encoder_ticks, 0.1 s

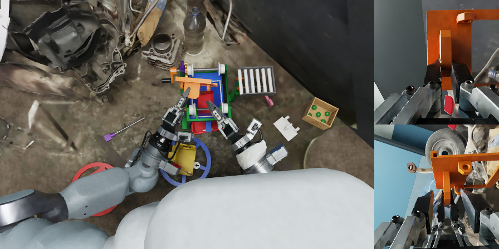R joints -96 59 2 110 81 15 -27, 339 -39 370, 84 53 9, 26 -26 -93, 34. L joints 47 -47 54 -90 40 22 -64, 386 19 365, 77 -55 34, 22 -27 -94, 10. Camera 104 48 1194, 22 -2 -98, -9 -100 0
958,2719,2070,3300,2970,2219,1739,34,2587,1514,2660,1020,2509,2300,1318,10

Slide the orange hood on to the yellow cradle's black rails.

958,2719,2070,3300,2970,2219,1739,35,2582,1504,2659,1028,2517,2306,1314,0
